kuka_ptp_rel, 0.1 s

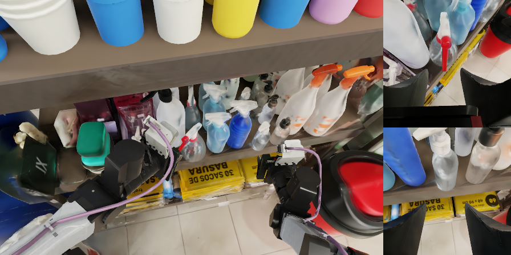R joints -15 82 15 47 -21 -7, 346 -262 77, 94 13 -31, 13 -99 -1, 57. L joints -33 64 37 4 1 0, 301 27 183, 76 -53 -38, -57 -82 1, 48. Camera 20 -30 816, 49 1 -87, 6 -100 2

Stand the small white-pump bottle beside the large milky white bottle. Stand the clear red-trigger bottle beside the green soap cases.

R: PTP_REL {A1 0.70, A2 2.83, A3 1.24, A4 1.90, A5 0.69, A6 0.30}
R: GRIP(57.5)
L: PTP_REL {A1 -0.57, A2 2.42, A3 -0.21, A4 3.86, A5 -1.18, A6 -0.36}
L: GRIP(48.2)
